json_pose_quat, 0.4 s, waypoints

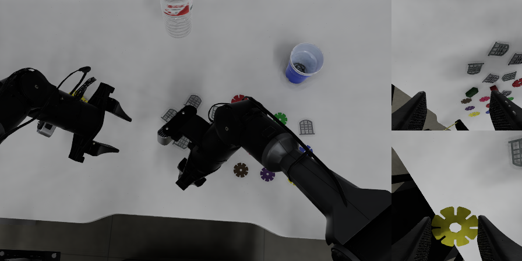R 219 -6 102, -23 34 -91, 76 -53 -38, 40. L 279 141 124, -3 -50 -87, 93 -32 16, 57. Camera 104 -22 874, 24 2 -97, 7 -100 0
{"right": {"position": [0.219, -0.006, 0.102], "rotation": [0.205, -0.874, -0.439, 0.027], "gripper": 0.040}, "left": {"position": [0.279, 0.141, 0.124], "rotation": [0.206, 0.797, 0.546, -0.158], "gripper": 0.057}}

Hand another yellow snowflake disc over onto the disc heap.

{"right": {"position": [0.245, 0.014, 0.187], "rotation": [0.453, -0.853, -0.251, -0.052], "gripper": 0.028}, "left": {"position": [0.274, 0.083, 0.215], "rotation": [0.413, 0.697, 0.529, -0.253]}}
